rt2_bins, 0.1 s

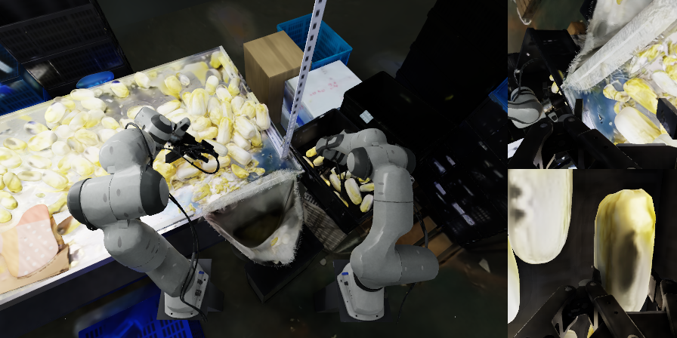R 576 -288 -170, -21 30 -93, -51 77 37, 46. L 454 258 226, -15 -70 -70, 14 68 -72, 75. Camera -174 44 1228, 50 3 -87, 1 -100 -3

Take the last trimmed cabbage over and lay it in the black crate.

0 128 128 126 128 128 128 238 128 128 128 128 128 128 40
